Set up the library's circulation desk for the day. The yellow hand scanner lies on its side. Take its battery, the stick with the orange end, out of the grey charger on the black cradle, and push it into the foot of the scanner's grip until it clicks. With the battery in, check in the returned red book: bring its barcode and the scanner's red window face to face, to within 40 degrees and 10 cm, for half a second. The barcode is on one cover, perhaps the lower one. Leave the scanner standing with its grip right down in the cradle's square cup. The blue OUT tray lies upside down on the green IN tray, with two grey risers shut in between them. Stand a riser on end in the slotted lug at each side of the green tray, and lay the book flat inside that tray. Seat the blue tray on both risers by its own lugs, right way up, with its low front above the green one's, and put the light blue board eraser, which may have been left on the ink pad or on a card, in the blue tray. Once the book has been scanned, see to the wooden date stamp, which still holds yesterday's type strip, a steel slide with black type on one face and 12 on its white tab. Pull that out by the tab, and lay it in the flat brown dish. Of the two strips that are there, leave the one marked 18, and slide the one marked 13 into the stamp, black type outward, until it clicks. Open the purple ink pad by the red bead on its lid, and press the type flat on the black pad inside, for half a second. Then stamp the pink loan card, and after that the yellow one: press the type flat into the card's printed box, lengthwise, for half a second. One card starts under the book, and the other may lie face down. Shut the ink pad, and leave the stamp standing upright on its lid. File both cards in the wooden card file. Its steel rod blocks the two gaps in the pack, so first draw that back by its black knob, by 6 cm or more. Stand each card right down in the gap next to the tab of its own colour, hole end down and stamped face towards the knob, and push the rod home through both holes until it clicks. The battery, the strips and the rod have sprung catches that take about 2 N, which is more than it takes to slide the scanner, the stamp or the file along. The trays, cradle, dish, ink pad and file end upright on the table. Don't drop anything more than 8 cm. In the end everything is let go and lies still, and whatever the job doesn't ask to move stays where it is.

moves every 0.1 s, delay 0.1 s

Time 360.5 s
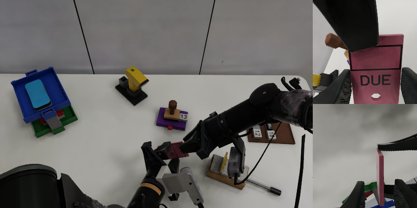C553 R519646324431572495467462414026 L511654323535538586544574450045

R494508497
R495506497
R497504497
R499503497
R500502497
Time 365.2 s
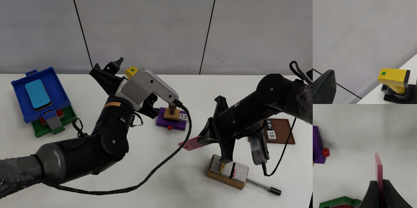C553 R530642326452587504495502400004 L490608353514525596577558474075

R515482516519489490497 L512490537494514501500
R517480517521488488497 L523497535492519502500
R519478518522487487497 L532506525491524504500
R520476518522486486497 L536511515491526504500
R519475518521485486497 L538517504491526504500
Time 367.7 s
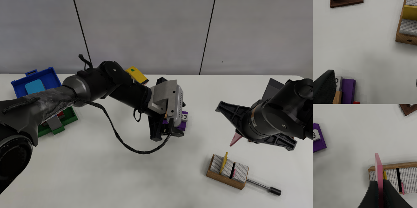C553 R552629324505594535587513452004 L517639336571570500490510401075

R499525479491492492497 L501513476491510502500
R499524484493493494497 L502506485495506501500
R499523488494495496497 L503502491497504500500
R499518492496496497497 L503502493498503500500
R498515496498497499497 L503502493498503500500
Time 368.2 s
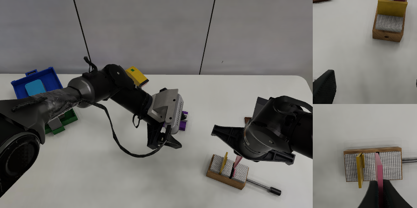C553 R553637316512596525591500458004 L516643331569572489483502402075

R497514499 L503502493498503500500
R497514501 L502501494498503500500
R496513502 L501500496
R496512503
R497511504
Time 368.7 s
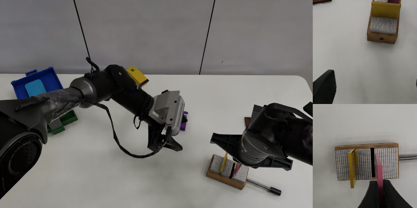C553 R553642314513597522591497459004 L517643329568572486480500402075

R497510504
R497507504
R497505503
R497504503
R498504503
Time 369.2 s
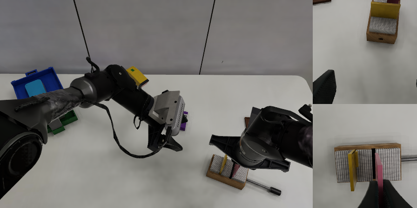C553 R553644314513597522591497459004 L517643329568572486480500402075

R498504503
R498504503
R497504502
R498504502
R498504501
R498503501
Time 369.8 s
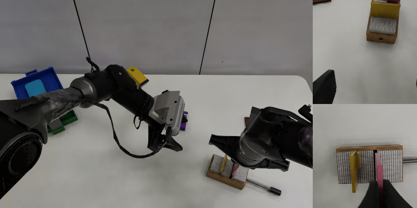C553 R552644315512596523592498460004 L517643329568572486480500402075

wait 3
R500500501
R500502501
R500504501
R500505500
R500506500
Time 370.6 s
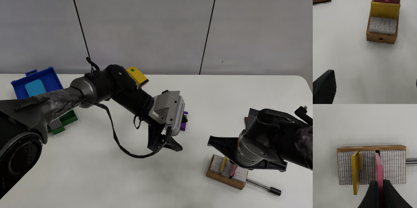C553 R552646315512596524592499461004 L517643329568572486480500402075

R500507500
R501508500
R500509499
R500500500
hold
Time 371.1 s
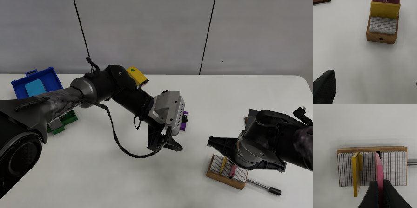C553 R552646316511596524592499461004 L517643329568572486480500402075

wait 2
R501500500
R502499499
R502500499
R503500499
R503500499
R503500498
R503500498
R503500498
R503500498
R503500498
R502500498
R502500498
hold
